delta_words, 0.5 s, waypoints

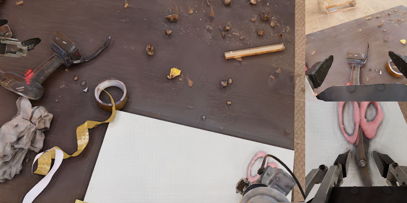R 263 891 164, 21 94 27, 79 0 -62, 46. L -316 660 510, 43 58 69, 85 0 -53, 100. Camera 922, 0 90 43, 100 0 0

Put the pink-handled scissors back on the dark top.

R away 1 close 46
